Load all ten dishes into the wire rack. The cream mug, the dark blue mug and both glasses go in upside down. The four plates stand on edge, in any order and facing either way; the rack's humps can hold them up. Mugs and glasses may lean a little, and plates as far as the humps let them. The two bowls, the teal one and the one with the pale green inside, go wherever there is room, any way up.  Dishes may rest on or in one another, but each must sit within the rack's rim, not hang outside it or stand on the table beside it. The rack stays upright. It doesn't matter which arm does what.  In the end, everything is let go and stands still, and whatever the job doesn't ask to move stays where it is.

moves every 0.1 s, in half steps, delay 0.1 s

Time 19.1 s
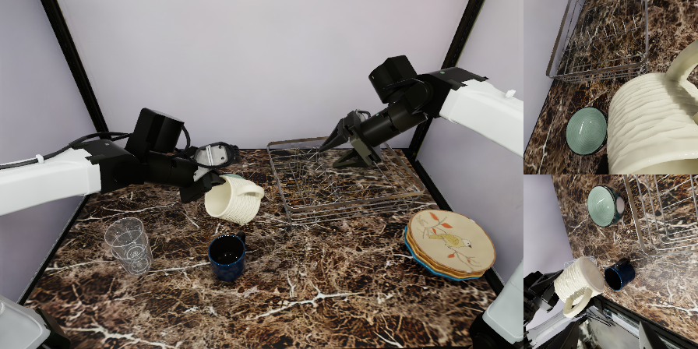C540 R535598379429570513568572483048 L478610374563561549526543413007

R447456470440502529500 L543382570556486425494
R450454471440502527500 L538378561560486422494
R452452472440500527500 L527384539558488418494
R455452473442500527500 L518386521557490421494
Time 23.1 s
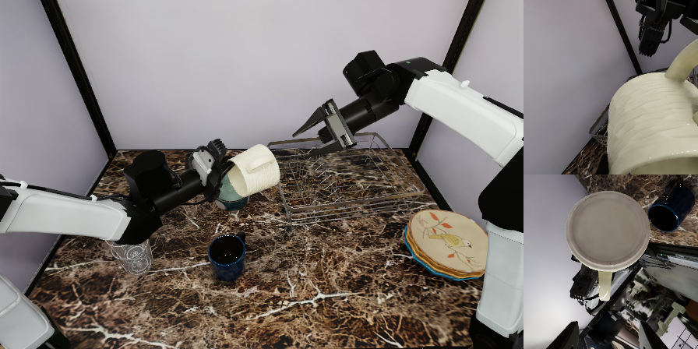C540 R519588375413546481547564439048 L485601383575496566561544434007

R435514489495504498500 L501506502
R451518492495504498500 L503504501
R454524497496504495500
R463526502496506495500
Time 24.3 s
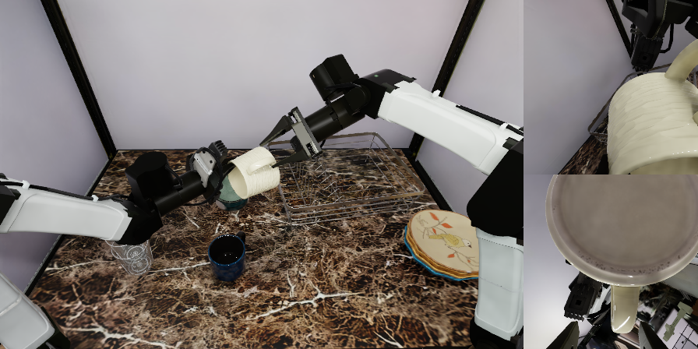C540 R502590369414546479548561437048 L485603383575498566560544433007

R487524498
R490518501499502498494
R492518503499502498494
R495516504
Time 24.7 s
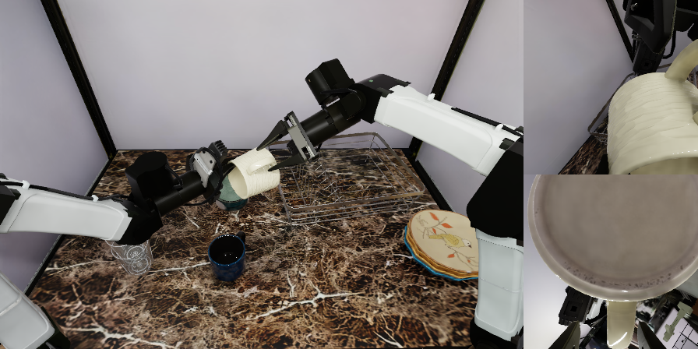C540 R500592369414547478549560437044 L485603383575498566560544433007

R498516505
R498516505
R496516506
R498514505501502497493
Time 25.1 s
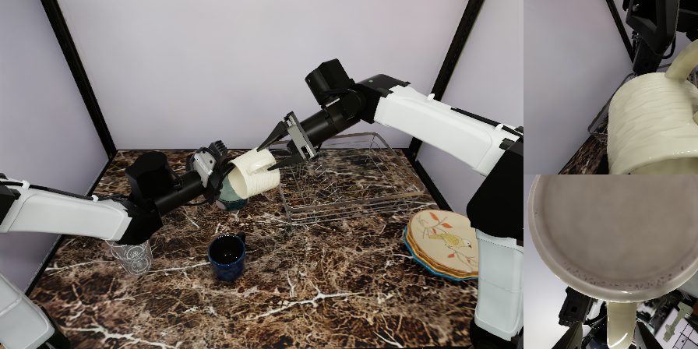C540 R500592369414547478549560437043 L485603383575498566560544433007

R497512503499502498493
R498508501499500498495
R500504500
hold
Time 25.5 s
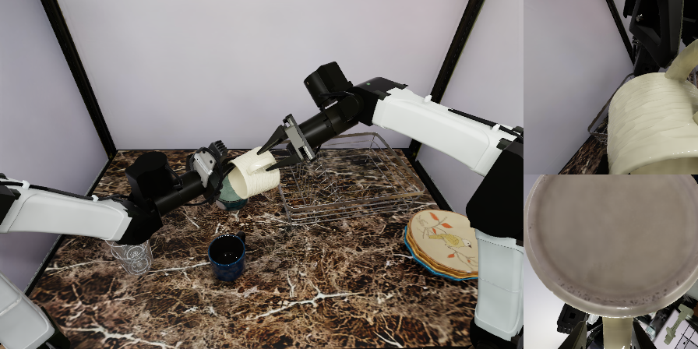C540 R500594369415547479549560437036 L485603383575498566560544433007

hold
R501496497501500502465
R501496497501500502465
R502496499503500501482
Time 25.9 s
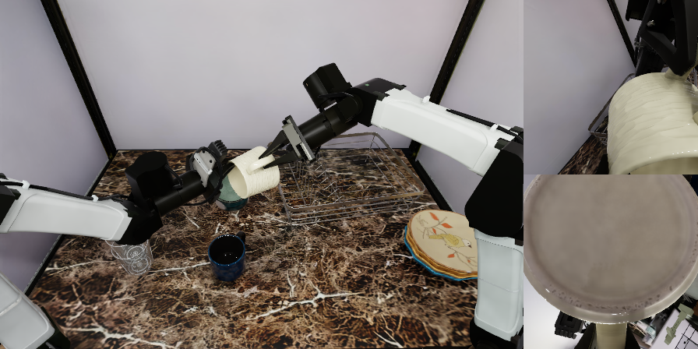C540 R500595369415548479549559436017 L485602383575497567561544434007

R500494500503498501486
R499494498503498501486
R499494498503500501486
R499494498
R500494500
R500494500
R500494500
R500494500
R500494500
R500494500
R500494500
R500494500
R500494500
R500494500
R500494500
R500494500
R500494500
R500494500
R500496500
R500494500
R500494500
R500496500
R500496500
R500496500
R500496500
R500496500
R500496500
R500496500
R500496500 L502500499500500500526
L502500499500500500526
R500496500 L500500500500500500522
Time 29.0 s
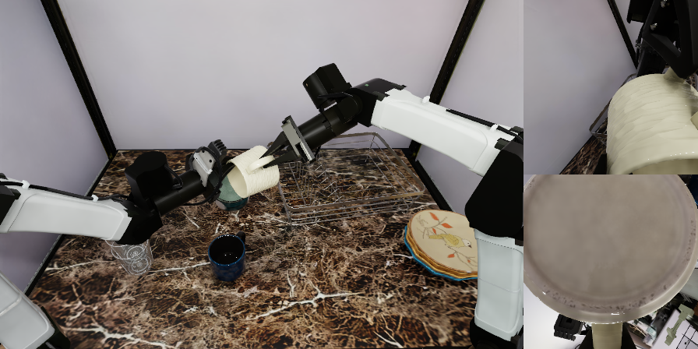C540 R500595369415549480549559436015 L486601383575495566561544434020

R501492497 L492520507496494508500
R501492496 L491522510494494508500
R501492496 L491522510494494508500
R508494497497496503490 L484522502494496508500
R515494499497494503490 L476524492494496508500
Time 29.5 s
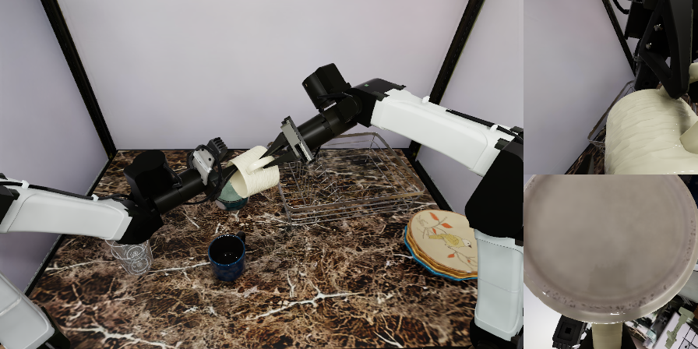C540 R499595370415550480549559436015 L486599382576493564560543433031

R527508522508500497490 L460526476494498508500
R536522542517506488490 L444530462494498508500
R554532564526514476490 L432530458496496506500
R568538580533520467490 L427528460496494506500
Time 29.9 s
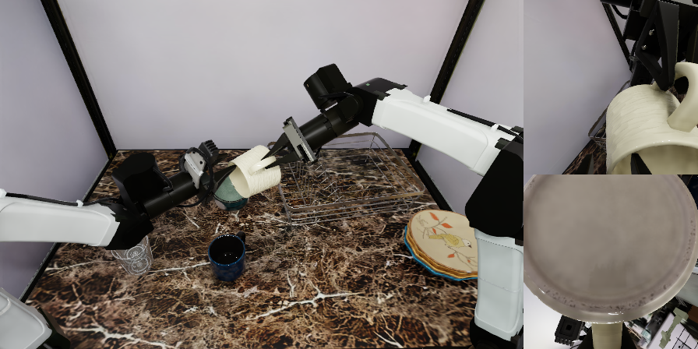C540 R502596371416551481551561439015 L482598377576493564560544433031

R577534581537522460490 L449538475494496506500
R583532575537520455490 L471544491491498510500
R588528571535518454490 L490552501489498510500
R595528571534518452490 L495558504488498513500
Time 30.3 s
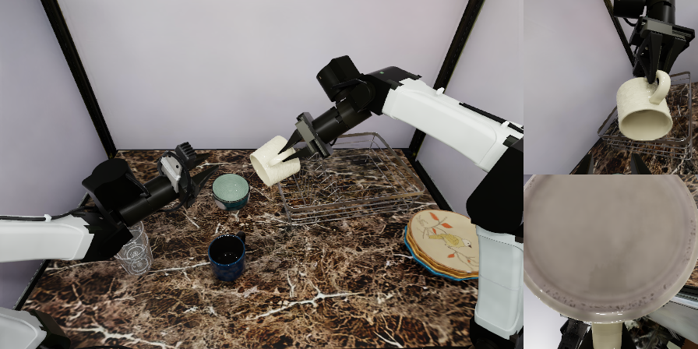C540 R511598380425566498556562445015 L475595373575489565562544436031

R575526556525514462490 L496558506488498513500
R576530558524514460490 L496558506487498511500
R579530561524512460490 L496554506489498510500
R567526557522510465490 L498542505491498510500
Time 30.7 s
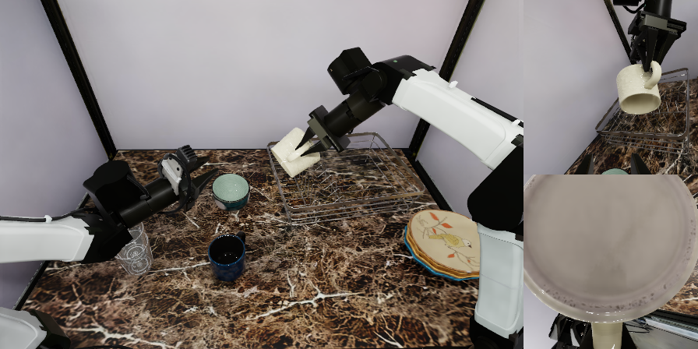C540 R522600387437577512563560450015 L474598373575492565561544434031

R575530569523512462490 L499524503496500506500
R580538576524512460490 L501506502
R571540570520510461490
R576544577521510459490
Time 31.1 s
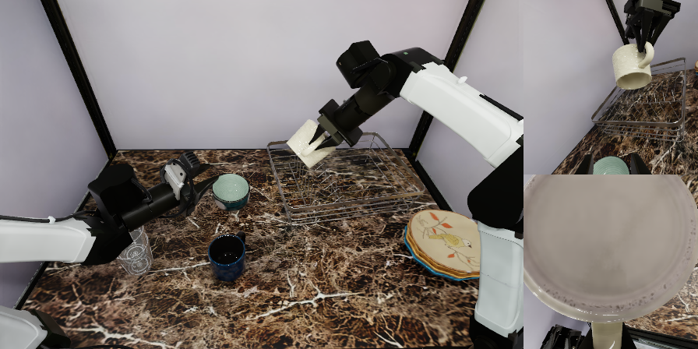C540 R531600393448582523569556455015 L474602373575497566560544433031

R580544582521510457490 L500494500
R574542578521508459490 L499492498
R582542582521508457490 L499494498
R587544584522508454490 L500494500
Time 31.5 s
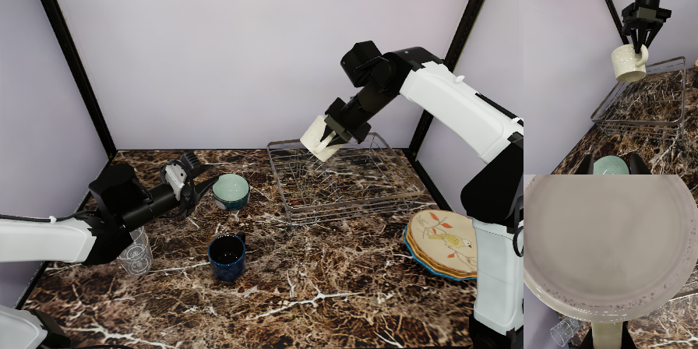C540 R539603401461586531576550459015 L474603373575498566560544433031

R582540583521508457490 L500494500
R585542587522508454490 L500494500
R589540592522508454490 L500494500
R584538589522508454490 L500494500
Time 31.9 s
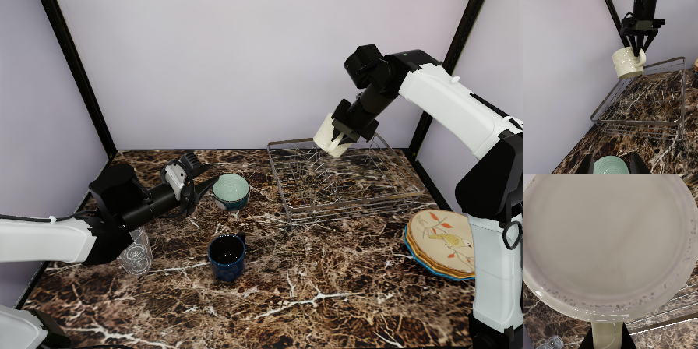C540 R548607409475589538584540462015 L474603373575498566560544433031

R589536596524508453490 L500494500
R591536597526506453490 L500496500
R591532595526506453490
R593534597525506451490
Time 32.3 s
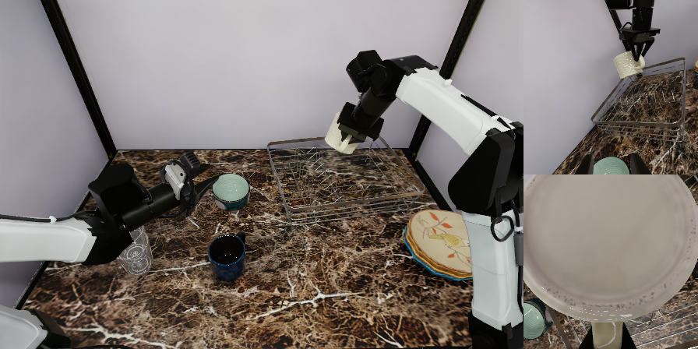C540 R556612416487590542589529465015 L474602373575497566560544433031

R594538594523506452490
R591540589520508453490
R577536575518508460490
R568538561513510466490
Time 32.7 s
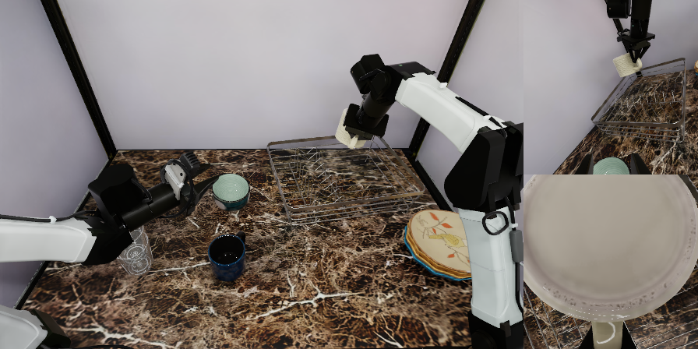C540 R566616426501587550594516470015 L474602373575497566560544433031

R560538549511510471490
R555542542508512474490
R556550538504514475490
R554548534503514478490
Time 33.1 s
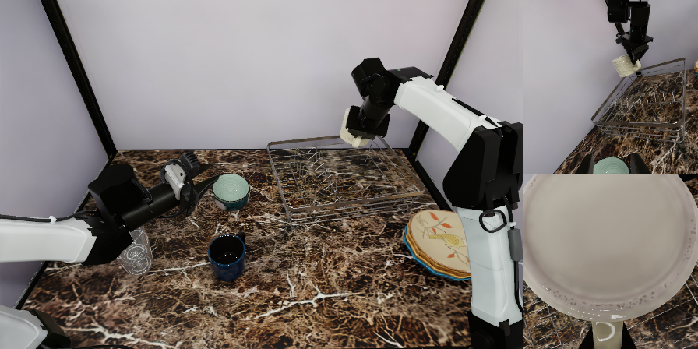C540 R570617430506585553596510472015 L474602373575497566560544433031

R552546533503514480490
R551546531503514480490
R551544531503516480490
R549544532503516480490
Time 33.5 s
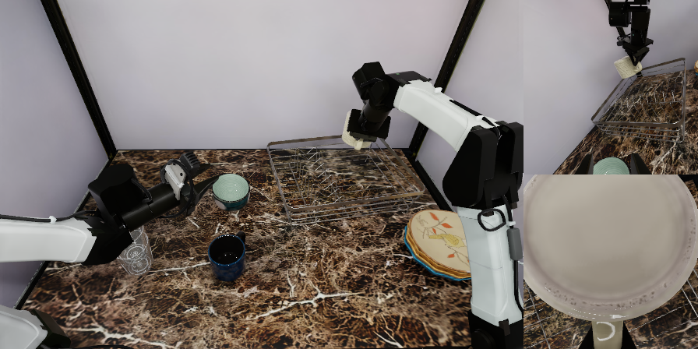C540 R572620431508585552596508473015 L474602373575497566560544433031

R546540528504516482490
R545536525502514482490
R542532523503514484490
R542528523505514483490
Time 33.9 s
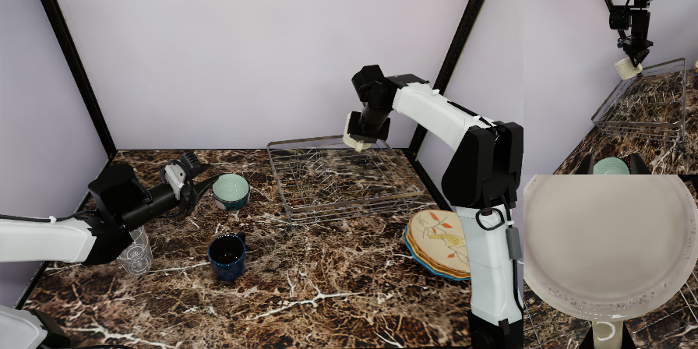C540 R573622432510585552596506472015 L474602373575497566560544433031

R540528522505516483490
R540528522503516484490
R538526518504514486490
R532516512502512489490
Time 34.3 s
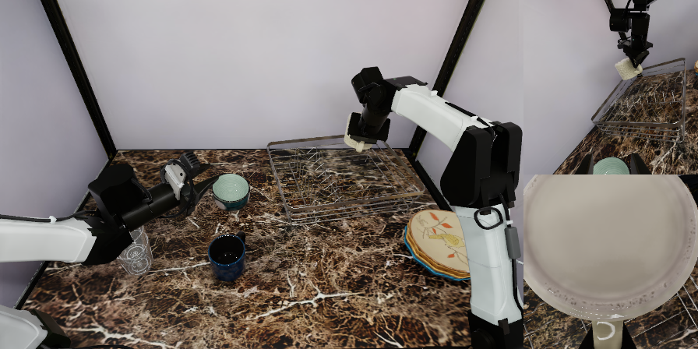C540 R575624433513584552596503471015 L474602373575497566560544433031

R522502507504508492490
R510488505504506494490
R501488502
R496490501
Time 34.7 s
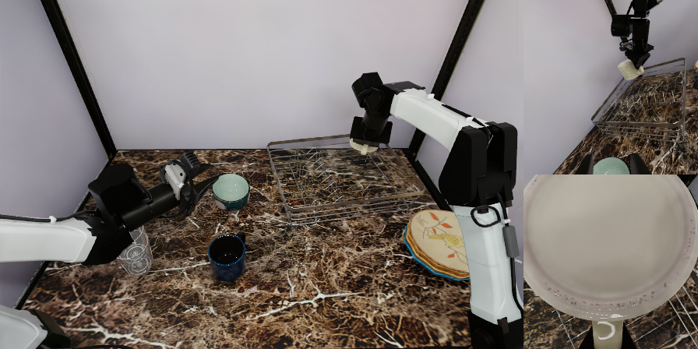C540 R579627435519584551594499467015 L474602373575497566560544433031

R494490500
R492492501
R494492500
R496494499
